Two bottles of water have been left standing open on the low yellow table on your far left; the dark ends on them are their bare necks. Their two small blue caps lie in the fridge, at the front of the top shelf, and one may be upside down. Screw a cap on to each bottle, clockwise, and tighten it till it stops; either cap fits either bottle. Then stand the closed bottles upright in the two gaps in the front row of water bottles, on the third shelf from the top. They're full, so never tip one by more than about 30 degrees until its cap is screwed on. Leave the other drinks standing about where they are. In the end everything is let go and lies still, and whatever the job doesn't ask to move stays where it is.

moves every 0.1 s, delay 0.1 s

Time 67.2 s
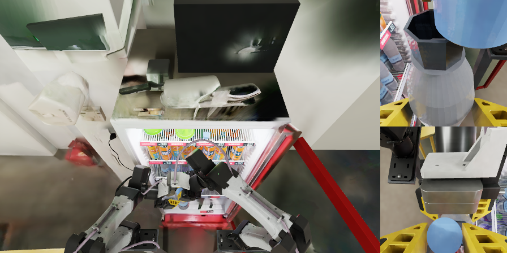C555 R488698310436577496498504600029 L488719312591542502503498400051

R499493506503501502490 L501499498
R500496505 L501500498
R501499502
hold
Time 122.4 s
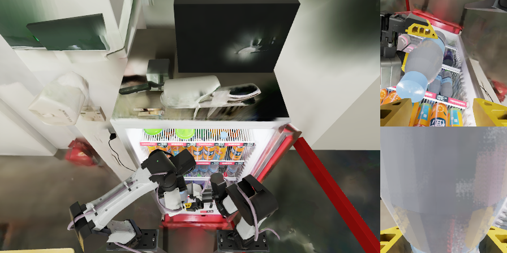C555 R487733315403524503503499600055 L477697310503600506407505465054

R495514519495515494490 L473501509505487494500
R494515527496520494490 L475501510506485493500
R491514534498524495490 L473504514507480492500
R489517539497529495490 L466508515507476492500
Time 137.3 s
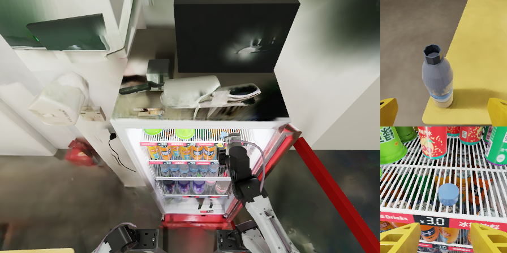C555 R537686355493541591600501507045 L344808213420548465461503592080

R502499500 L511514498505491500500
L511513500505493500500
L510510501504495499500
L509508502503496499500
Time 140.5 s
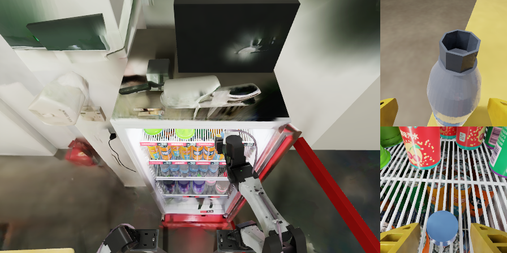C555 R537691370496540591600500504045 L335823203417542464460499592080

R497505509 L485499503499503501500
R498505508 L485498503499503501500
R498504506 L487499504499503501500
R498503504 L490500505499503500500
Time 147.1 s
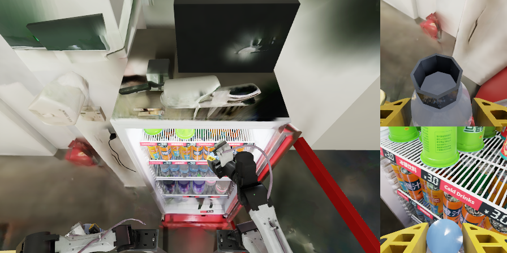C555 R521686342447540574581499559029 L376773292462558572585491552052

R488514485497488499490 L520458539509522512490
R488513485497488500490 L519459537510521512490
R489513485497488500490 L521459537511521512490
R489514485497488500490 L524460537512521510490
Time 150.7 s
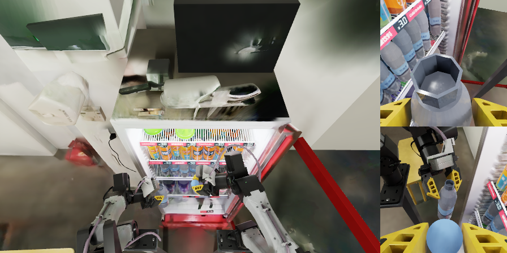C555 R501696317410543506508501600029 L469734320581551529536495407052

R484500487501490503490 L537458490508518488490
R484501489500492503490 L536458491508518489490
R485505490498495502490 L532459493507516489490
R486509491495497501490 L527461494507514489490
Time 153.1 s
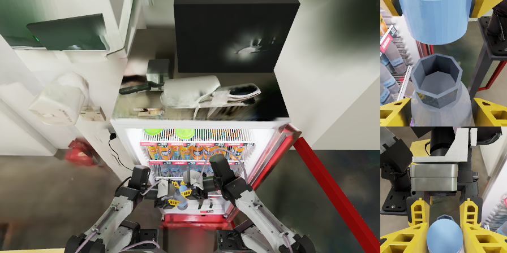C555 R490700313408540498498500600029 L488719312591540502502500400052

L499502500
L499502500
L499502500
L499502500
L499502500
L499502500
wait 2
R496500500
R493501500500500499490
R492501501
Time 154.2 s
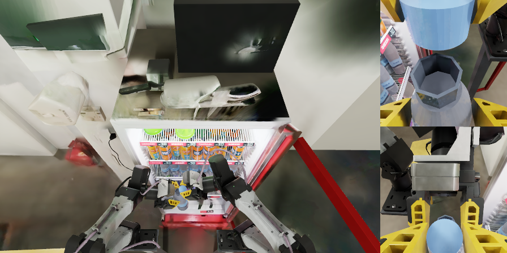C555 R489700312408540497497500600029 L488719312592540502502500400052

R492502503499501498490
R492501503
R493499503499501498490
R494499504
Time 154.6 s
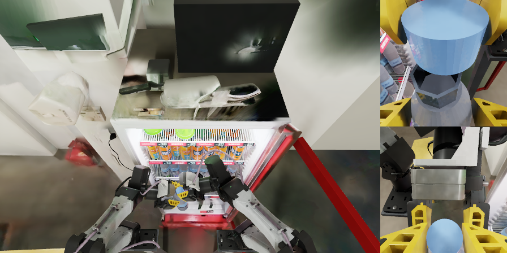C555 R487701311409542496496501600029 L488719311591541502502500400052

R494498505
R495497507501502498490
R496497507501503498490
R498497507501503499490 L501498499
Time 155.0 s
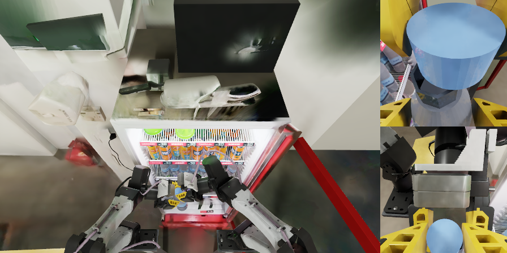C555 R486701311410543496496502600029 L488719312591542502503500400052

R498496506
R499496506
R499496505
R499496504
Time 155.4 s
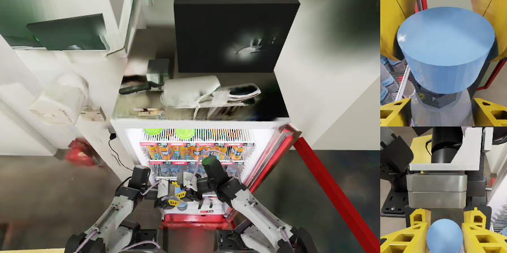C555 R485702312410544497498502600029 L488719311591541502502499400052

R499496503
R499495502
R499496501
R499496501
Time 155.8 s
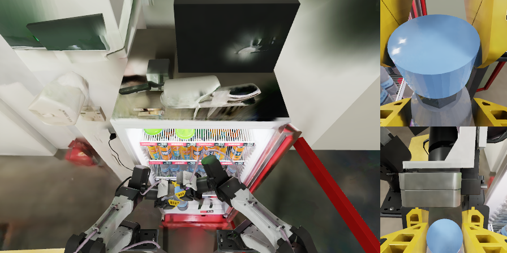C555 R485702313410544498499502600029 L488719311592540502502500400052

R499496501
R499496500
R500497500 L499502501
L499502501
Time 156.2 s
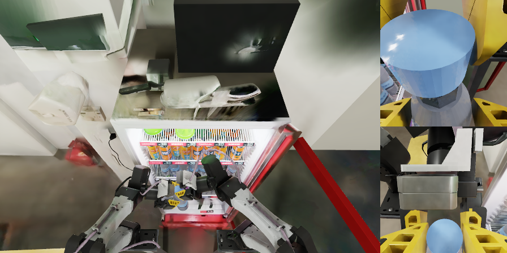C555 R485701313410544498499501600029 L488719311592540502502500400052

L500502501
R499499498
R499499497 L500502500
R499500497 L499502500
R500500498 L499502500
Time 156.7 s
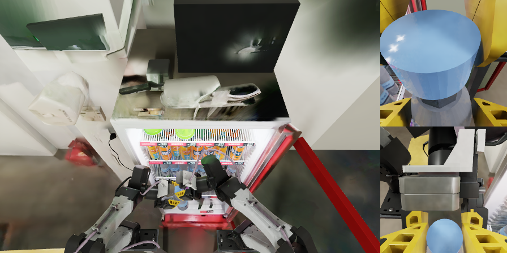C555 R485701313410544498498501600029 L488719312592540502502500400052

R500501499
R500502499
R500503499
R500504499
R501505499
R501507498
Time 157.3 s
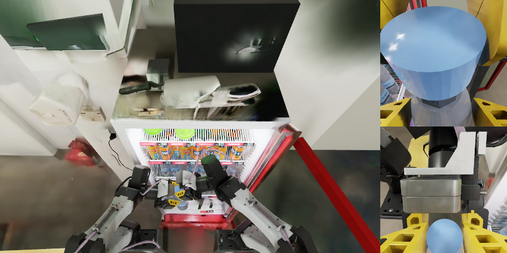C555 R485701313410543498498501600029 L488719312591540502502500400052

R501509498
R501512498
R502515497
R503518496497500498490
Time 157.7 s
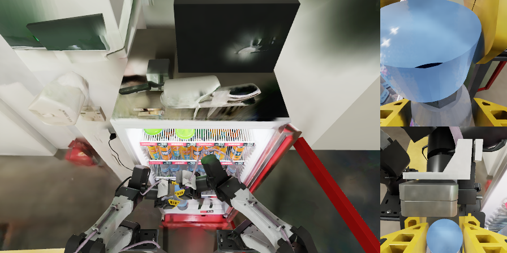C555 R484700313409542499498498600029 L488719312591540502502500400052

R504520495497500498490
R503520495497500498490
R503519496497500498490
R503517496497500498490
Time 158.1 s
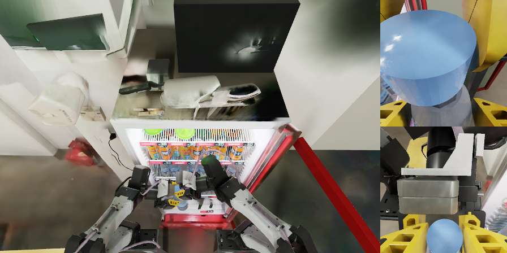C555 R484701313409542499498499600029 L488719312591541502502500400052

R503516496497500498490
R503516495497500498490
R503516496497500498490
R503513496497500498490
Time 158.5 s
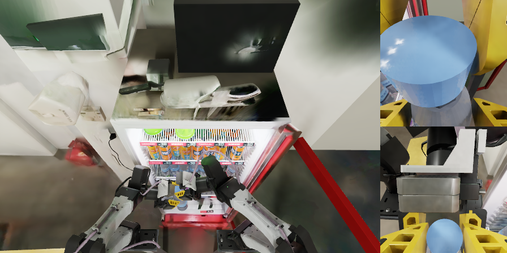C555 R485703313410543498498500600029 L487720312591542503503500400052

R502507498 L501497500
R501503498 L501497501
L501498501
hold
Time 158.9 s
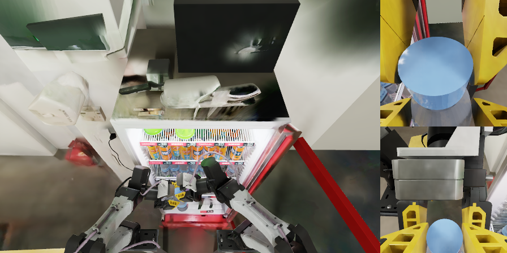C555 R485705312410544498498501600029 L488719311591541502502499400052

L500499502
L500499502
L500499502
R500500500500500500530
R500500500500500500530
R508500500500500500532
R516500501501500500510
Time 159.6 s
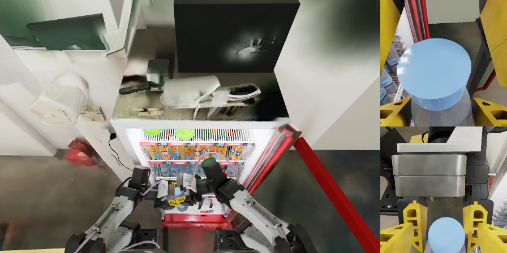C555 R486706312410544497498503600062 L488719311591541501502499400052

R525507500502499502513 L500499501
R529512500504498505509 L500499501
R526522498504496507508 L500499501
R520527497504495508500 L500499501
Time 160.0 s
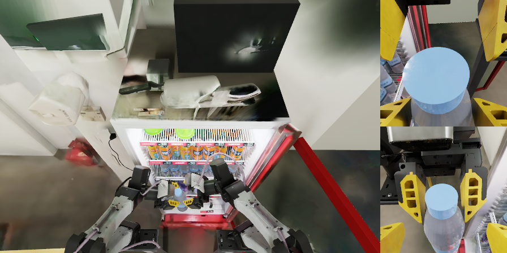C555 R495713313410544499502506600077 L488719311591541501502499400052

R513522496505495508500
R507525497504495508500
R503528498504496508500
R502528497501497506500
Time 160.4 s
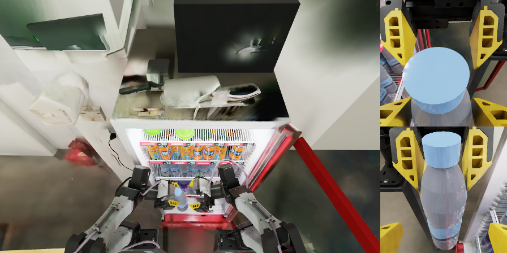C555 R499725312407537498500503600078 L488719311591541501502499400052

R495528496500497505500
R488524499501498505500
R487524496497499504500
R490519493492499502500
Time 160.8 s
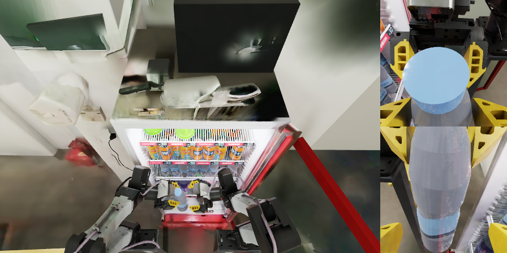C555 R496732313405531499498495600078 L488719311591541501502499400052

R489513495491500500500
R486507499494501500500
R486505500496501499500
R489507501495502498500
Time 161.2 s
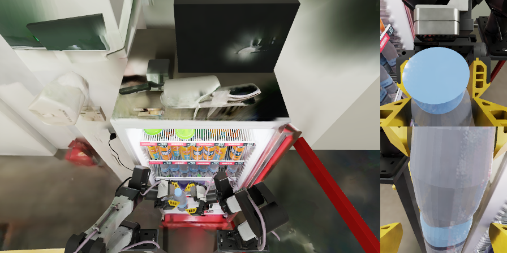C555 R492735311405529496496500600078 L488719311591541502502499400052

R490506503496503498500
R493505503497503498500
R493505503497503498500
R492503504499502498500
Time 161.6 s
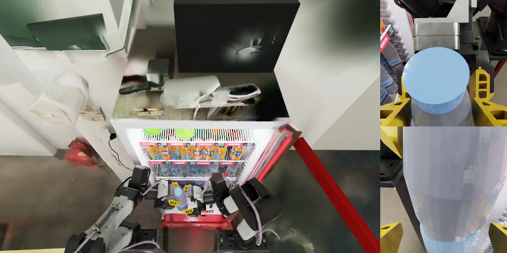C555 R490736311405530496496502600078 L488719311591541502502500400052

R491503503
R492502505
R494501506
R496500507
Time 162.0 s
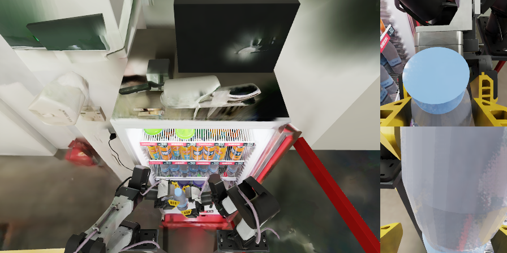C555 R488737310405531495496504600078 L488719311591541502502500400052

R496499507
R496499507
R496499507
R497498506
